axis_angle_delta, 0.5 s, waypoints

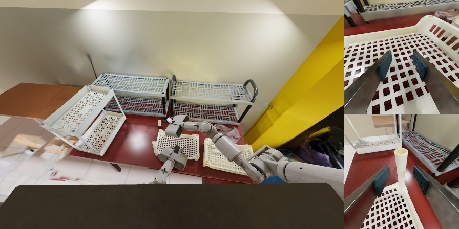R 546 69 155, 42 76 -50, 88 -48 0, 46. L 441 -61 31, 77 -36 -53, -43 -90 0, 42. Base. Camera 62 3 808, 66 -1 -75, -1 -100 0

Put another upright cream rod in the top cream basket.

right position: 0.8 1.5 -0.6; rotation: 0.23 0.54 -0.81 0.8; gripper: 0.0
left position: -0.1 0.2 -0.3; rotation: 0.65 0.63 0.43 0.3; gripper: 4.1
base: 0.0 0.0 0.0
